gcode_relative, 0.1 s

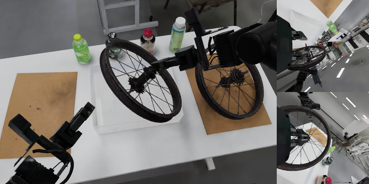R 552 -61 271, 15 85 -51, 65 -47 -59, 9. L 437 166 251, 81 -53 -23, -10 -52 85, 45. Camera 142 49 892, 46 -6 -88, -12 -99 0

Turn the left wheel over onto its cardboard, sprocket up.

T1 G91 G1 X-2.4 Y-0.2 Z1.6 A2.3 B2.5 C-1.4 S0.0
T2 G91 G1 X-1.4 Y-5.3 Z4.0 A-3.5 B0.1 C0.4 S44.8
